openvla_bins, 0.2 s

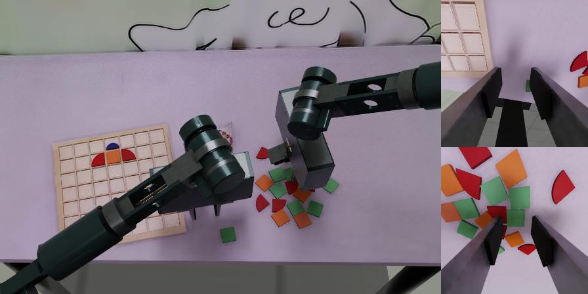R 136 37 1020, 0 45 89, -25 -87 43, 34. L -28 108 962, 0 45 89, 98 -17 8, 33. Camera 953, 0 -46 -89

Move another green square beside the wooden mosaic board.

129 128 131 129 130 130 107 152 145 130 128 128 128 107
